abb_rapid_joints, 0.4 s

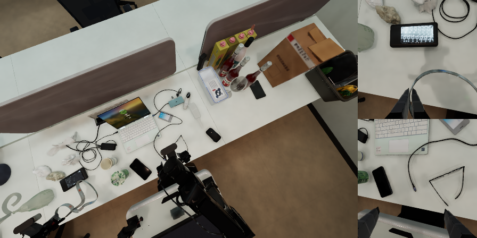R joints 21 91 107 -78 -8 23, 329 -159 273, 35 28 -89, 3 -96 -29, 87. L joints 41 93 92 -60 10 33, 316 541 202, 45 18 -88, 14 -98 -13, 4. Camera 414 -252 847, 15 -7 -99, -43 -90 0
T_ROB_R: MoveAbsJ [20.6,90.8,106.6,-78.4,-8.4,23.2], vmax, fine, tool0;
T_ROB_R: g_MoveTo 87.5;
T_ROB_L: MoveAbsJ [40.8,93.3,91.9,-60.3,9.9,32.6], vmax, fine, tool0;
T_ROB_L: g_MoveTo 3.6;

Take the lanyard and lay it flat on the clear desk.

T_ROB_R: g_MoveTo 87.8;
T_ROB_L: MoveAbsJ [45.6,97.8,70.9,-35.1,13.3,36.8], vmax, fine, tool0;
T_ROB_L: g_MoveTo 0.0;
